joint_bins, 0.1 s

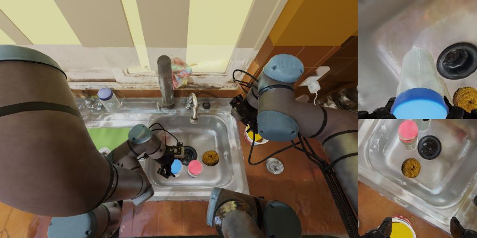R joints 76 -112 130 -111 -92 46, 345 -260 178, 3 -5 -100, 87 50 0, 88. L joints 32 -66 152 -192 -118 59, 197 1 -34, -27 -45 -85, 86 -51 0, 71. Camera 75 3 754, 44 -2 -90, -1 -100 1

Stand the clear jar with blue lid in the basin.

128 128 128 128 128 128 255 128 129 128 127 128 128 90
